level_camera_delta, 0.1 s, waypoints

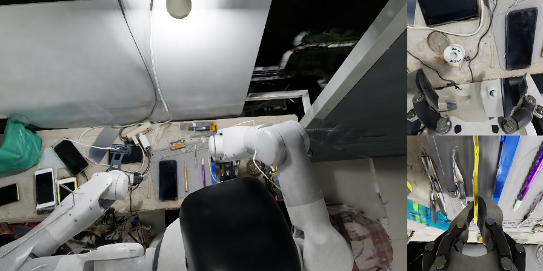R 64 1333 339, 0 100 0, -100 0 -9, 3. L -282 1213 259, 2 94 34, 100 0 -6, 126. Camera 1364, -1 95 32, 100 1 0

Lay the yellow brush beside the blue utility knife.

R499508499500496500497 L500500500500500500501
